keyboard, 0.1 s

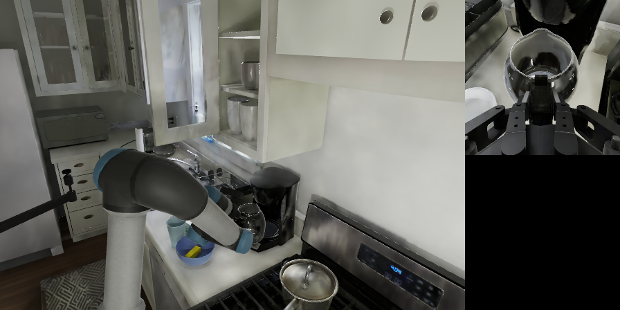R 28 683 1050, 40 71 58, 83 0 -56, 26. Camera 882, 0 35 94, 100 0 0

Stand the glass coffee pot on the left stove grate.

> a14 r15 s14 e3 x26
